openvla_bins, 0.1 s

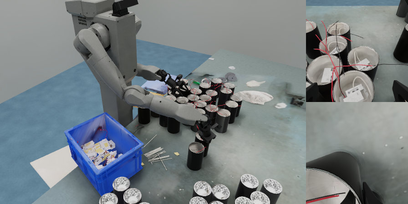R 350 252 1537, 29 68 68, 49 50 -71, 9. L 230 -69 1782, 77 61 -22, -57 47 -68, 89. Camera 1212, 0 -83 -56

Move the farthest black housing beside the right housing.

128 129 129 128 128 128 0 128 128 128 128 128 128 253
